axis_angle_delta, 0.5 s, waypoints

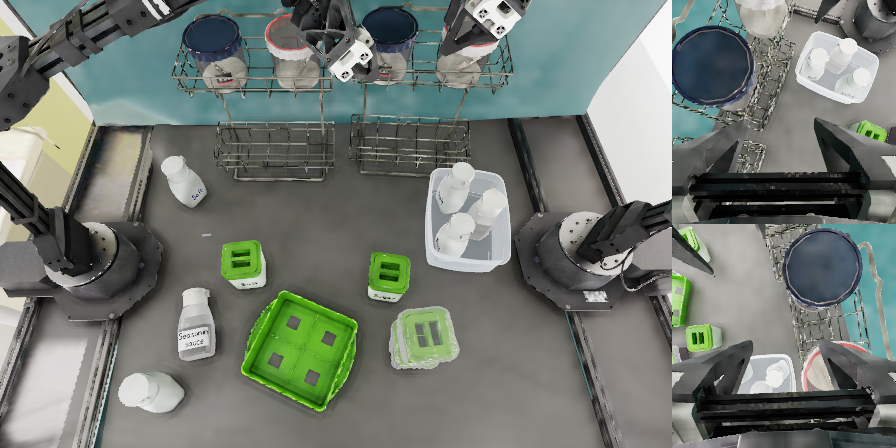R 208 -161 373, 8 53 -84, 97 -22 -5, 62. L 181 -45 354, 18 -62 -76, -96 -28 0, 63. Camera -258 -1 701, 45 0 -89, -2 -100 -1

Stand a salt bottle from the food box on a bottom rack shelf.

right position: -10.3 -4.0 -4.1; rotation: -0.97 0.24 -0.04 6.0; gripper: 6.3
left position: -8.9 -5.8 -8.7; rotation: -0.15 -0.61 0.78 25.4; gripper: 6.3
